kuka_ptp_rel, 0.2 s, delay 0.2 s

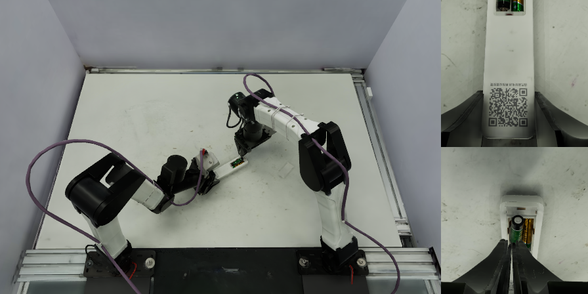R joints 33 125 103 -69 5 92, 343 -62 59, 5 -7 -100, -86 -51 -1, 0. L joints -37 102 23 53 19 8, 274 37 19, 48 -78 -41, -85 -53 1, 36. Camera -159 13 945, 51 0 -86, -1 -100 -1

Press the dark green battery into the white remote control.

R: PTP_REL {A1 1.27, A2 0.94, A3 0.06, A4 -0.15, A5 4.22, A6 1.57}
L: GRIP(0.0)
